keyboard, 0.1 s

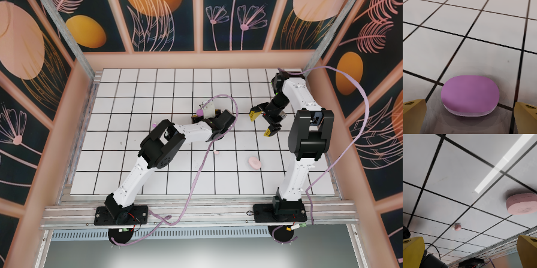R 243 833 496, -36 91 -22, 54 1 -84, 78. L 14 918 612, -29 47 83, 95 0 33, 75. Camera 953, 0 88 48, 100 0 0

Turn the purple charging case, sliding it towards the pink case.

R> a5 f1 w14 e1 x1 L> d1 r1
